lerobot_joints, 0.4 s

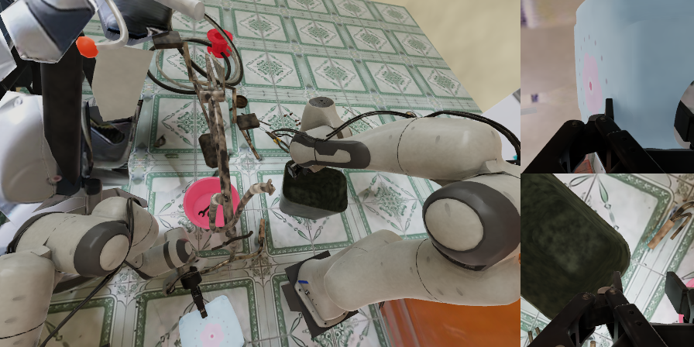R joints 12 -10 -19 -150 -13 129 -9, 370 -458 447, -19 -8 -98, -18 98 -5, 45. L joints -28 71 -20 -111 -34 124 73, 49 26 128, -92 -9 -38, 38 4 -92, 56. Camera 65 -4 1218, 40 -33 -86, -36 -91 19
{"right_j1.pos": 12.3, "right_j2.pos": -10.1, "right_j3.pos": -19.5, "right_j4.pos": -149.7, "right_j5.pos": -12.6, "right_j6.pos": 129.2, "right_j7.pos": -9.1, "right_grip.pos": 52, "left_j1.pos": -28.5, "left_j2.pos": 70.8, "left_j3.pos": -19.8, "left_j4.pos": -111.4, "left_j5.pos": -33.6, "left_j6.pos": 123.8, "left_j7.pos": 72.7, "left_grip.pos": 64}

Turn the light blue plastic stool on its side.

{"right_j1.pos": 12.3, "right_j2.pos": -10.1, "right_j3.pos": -19.5, "right_j4.pos": -149.7, "right_j5.pos": -12.6, "right_j6.pos": 129.2, "right_j7.pos": -9.1, "right_grip.pos": 52, "left_j1.pos": -25.0, "left_j2.pos": 44.4, "left_j3.pos": -27.3, "left_j4.pos": -138.9, "left_j5.pos": -43.3, "left_j6.pos": 138.2, "left_j7.pos": 70.4, "left_grip.pos": 18}
